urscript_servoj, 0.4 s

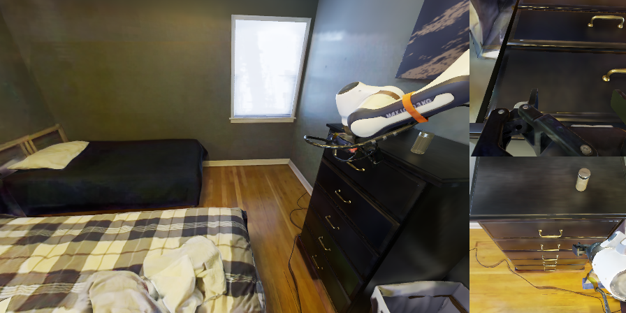R joints -3 3 14 -119 -36 112 116, 542 -26 -24, 0 -53 -85, 100 2 -1, 88. Camera -60 588 325, 89 -8 -46, -8 -100 2
servoj([-0.0511, 0.0482, 0.2361, -2.0839, -0.6327, 1.9547, 2.0200])
rq_move(1)

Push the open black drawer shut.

halt
